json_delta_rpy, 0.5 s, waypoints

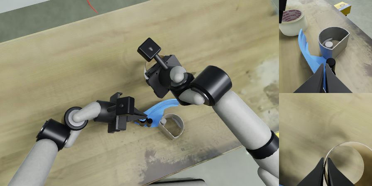R 520 98 90, 43 43 -79, 70 -71 -1, 6. L 403 123 64, -7 -91 -40, -99 10 -4, 3. Camera 252 166 726, 32 -5 -95, -7 -100 4

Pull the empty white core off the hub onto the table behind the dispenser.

{"right": {"position": {"x": 3.4, "y": 6.5, "z": -25.0}, "rotation": {"roll": 0.0, "pitch": -0.3, "yaw": 0.8}, "grip": 0.00}, "left": {"position": {"x": -6.9, "y": 3.2, "z": -10.7}, "rotation": {"roll": 1.3, "pitch": 1.4, "yaw": -0.1}}}
